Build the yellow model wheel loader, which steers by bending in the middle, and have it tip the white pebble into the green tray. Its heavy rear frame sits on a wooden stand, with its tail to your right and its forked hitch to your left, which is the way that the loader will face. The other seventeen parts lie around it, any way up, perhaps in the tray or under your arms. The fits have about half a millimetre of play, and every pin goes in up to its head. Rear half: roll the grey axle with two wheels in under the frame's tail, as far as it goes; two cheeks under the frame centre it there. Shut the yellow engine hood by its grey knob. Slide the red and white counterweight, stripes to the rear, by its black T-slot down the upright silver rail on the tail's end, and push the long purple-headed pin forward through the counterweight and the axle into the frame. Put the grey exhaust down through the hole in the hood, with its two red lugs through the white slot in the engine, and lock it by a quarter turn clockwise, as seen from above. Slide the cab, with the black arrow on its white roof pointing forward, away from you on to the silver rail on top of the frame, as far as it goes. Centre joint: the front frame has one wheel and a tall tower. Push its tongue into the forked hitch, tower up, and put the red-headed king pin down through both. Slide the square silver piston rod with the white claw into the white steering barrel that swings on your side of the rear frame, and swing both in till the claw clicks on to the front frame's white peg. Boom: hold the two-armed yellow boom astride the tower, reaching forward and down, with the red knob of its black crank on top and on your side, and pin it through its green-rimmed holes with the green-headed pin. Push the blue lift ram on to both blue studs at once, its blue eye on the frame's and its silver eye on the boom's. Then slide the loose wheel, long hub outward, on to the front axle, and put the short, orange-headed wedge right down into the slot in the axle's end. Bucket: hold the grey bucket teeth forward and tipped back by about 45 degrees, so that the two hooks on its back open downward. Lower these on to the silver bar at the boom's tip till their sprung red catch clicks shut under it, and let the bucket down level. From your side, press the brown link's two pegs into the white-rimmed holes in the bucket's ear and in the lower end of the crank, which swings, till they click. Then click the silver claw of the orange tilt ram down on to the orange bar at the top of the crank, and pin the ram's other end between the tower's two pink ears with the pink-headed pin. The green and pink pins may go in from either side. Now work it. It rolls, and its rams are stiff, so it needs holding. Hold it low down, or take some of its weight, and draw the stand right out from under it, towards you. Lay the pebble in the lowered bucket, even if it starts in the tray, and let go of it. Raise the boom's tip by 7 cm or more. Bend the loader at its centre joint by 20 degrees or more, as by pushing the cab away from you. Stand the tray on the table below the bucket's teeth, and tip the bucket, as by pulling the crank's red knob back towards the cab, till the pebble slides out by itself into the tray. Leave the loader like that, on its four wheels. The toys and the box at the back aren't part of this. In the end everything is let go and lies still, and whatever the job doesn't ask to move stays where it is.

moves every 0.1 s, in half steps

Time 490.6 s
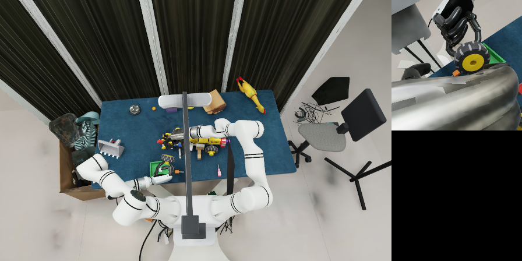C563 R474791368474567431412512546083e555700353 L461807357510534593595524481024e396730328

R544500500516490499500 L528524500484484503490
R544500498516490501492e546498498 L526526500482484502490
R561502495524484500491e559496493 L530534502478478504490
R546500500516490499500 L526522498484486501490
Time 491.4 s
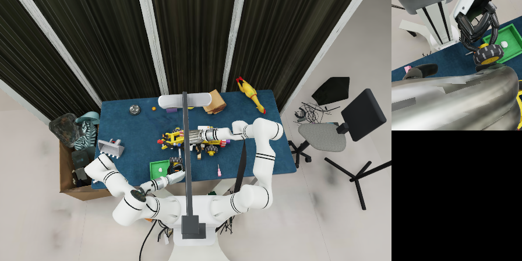C563 R495792367487585450404502529059e571697350 L471818358486556582597526499024e401736331

R560500499526482498491 L532534501478478504490
R544500500514490497500 L530522497482484500490
R542500500514490499494 L520534506486490501490
R556498499524482500494e544498482 L514556519488488503490
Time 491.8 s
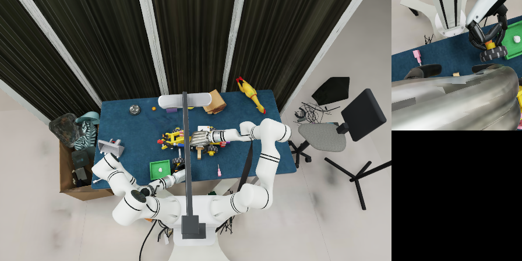C563 R505792367492592462402500519047e578695347 L475825359476565572596528506024e405741333

R548500500516488499500 L515544517492492501490
R546498500520486500500 L510518505
R558496501528480498500 L502504500
R542498500516490499500
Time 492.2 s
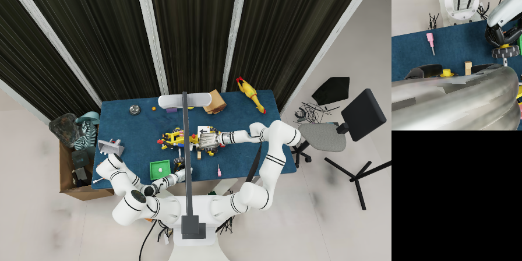C563 R516791367497597477400499508046e585694343 L477829360474566570595529508024e408743333

R536498497512490499500
R542496498518486500500
R546498502518488498500
R528500500508494499500
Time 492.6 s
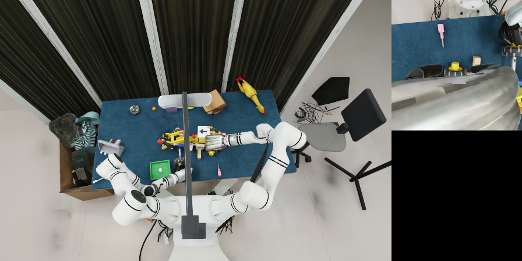C563 R524791367499599488400499499046e589693340 L477829360474566570595529508024e408743333

R520500500508496501500
R524500500510494499500
R522498500508494499500
R518498501508494501500
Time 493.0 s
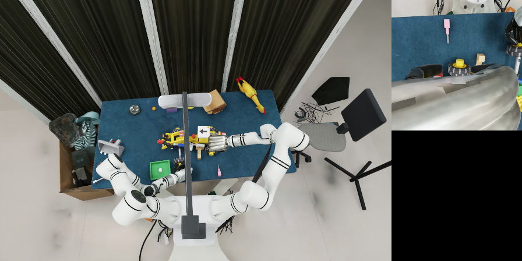C563 R528791367500600495400499494046e591693339 L477829360474566570596529508024e408743333

R518500501506496500500
R518500500506496499500
R516500501506496499500
R516500499506496500500
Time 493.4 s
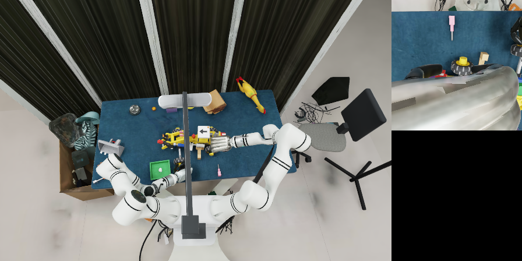C563 R531790368500600499400500491046e592692338 L477829360474566570596529508024e408743333

R510500501
R506500500
hold
hold
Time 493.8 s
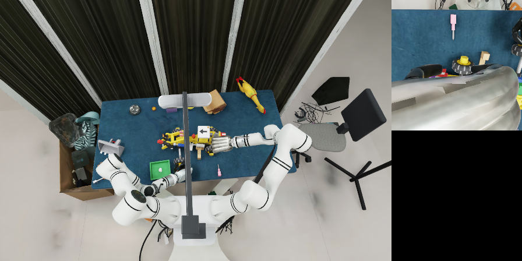C563 R532790368500600501400500490046e593693338 L477829360474566570596529508024e408743333

hold
L502498504500498500490
L503498508
L505498508
L503500508500498500490
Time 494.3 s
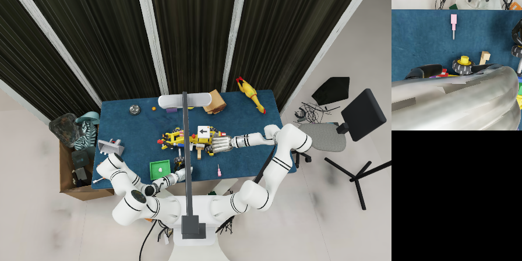C563 R532790368500600501400500490046e593693338 L477829362474566570595529509024e408743334

L501500510
L501498510
L499498512
L497500514
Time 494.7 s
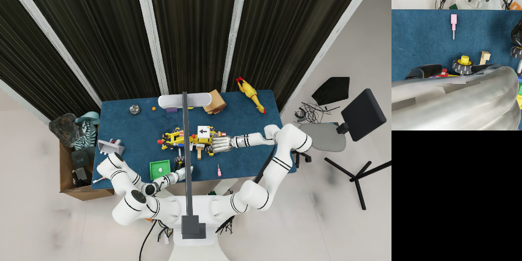C563 R532790368500600501400500491046e593693338 L477829363474567569595529509024e409743334

L500500500
L500500500500500500490
hold
hold
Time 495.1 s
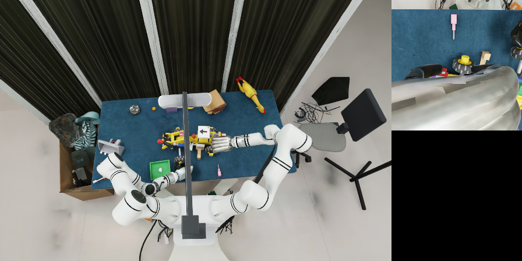C563 R532790368500600501400500491046e593693338 L477829363473567569595529509024e409743334

hold
hold
L500496500
L498494500
L498494504
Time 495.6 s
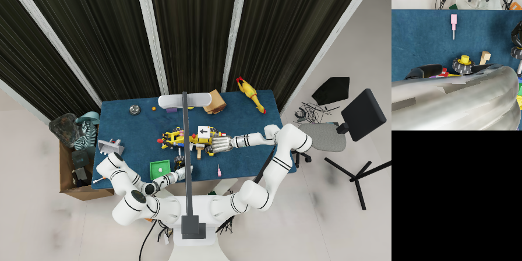C563 R532790368500600501400500491046e593693338 L477829363473567569595529509024e408742334

L497496508
L499498510
L499500510
L499498512
